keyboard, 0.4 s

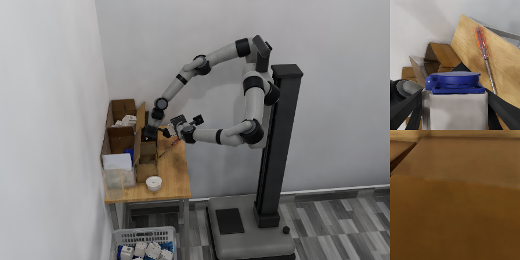R -263 1188 1654, -37 88 29, -3 30 -95, 19. L -79 1042 1549, -19 52 83, 39 82 -42, 64. Camera 1247, 0 56 83, 100 0 0

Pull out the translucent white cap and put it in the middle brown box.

R> a2 f3 w2 x19 L> x40
